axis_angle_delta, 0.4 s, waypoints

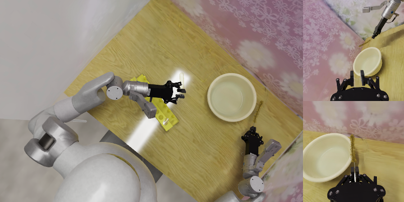R 479 -339 133, 82 30 -48, 27 -95 -12, 3. L 387 4 270, 55 -81 -18, -70 -34 -63, 17. Camera 216 13 1214, 8 7 -99, 62 -79 0

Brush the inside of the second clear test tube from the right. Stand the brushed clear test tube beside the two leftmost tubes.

right position: 4.7 -2.7 -2.0; rotation: -0.83 0.08 -0.56 5.6; gripper: 0.0
left position: -3.7 4.7 1.0; rotation: -0.53 0.84 0.15 16.9; gripper: 0.0
